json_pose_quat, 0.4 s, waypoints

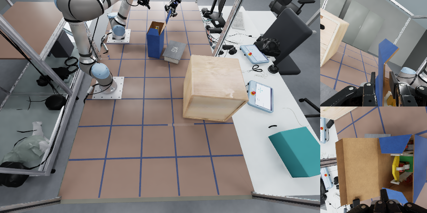R 371 137 416, 55 -14 -82, -79 21 -57, 0. L 550 192 332, -25 -97 0, -85 22 48, 25. Camera 421 -1124 993, 3 49 -87, 100 -3 2
{"right": {"position": [0.371, 0.137, 0.416], "rotation": [0.184, -0.584, 0.754, -0.237], "gripper": 0.000}, "left": {"position": [0.550, 0.192, 0.332], "rotation": [0.649, 0.559, -0.432, 0.281], "gripper": 0.025}}

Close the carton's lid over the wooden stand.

{"right": {"rotation": [0.184, -0.585, 0.754, -0.238]}, "left": {"position": [0.549, 0.188, 0.332], "rotation": [0.649, 0.559, -0.433, 0.282], "gripper": 0.022}}
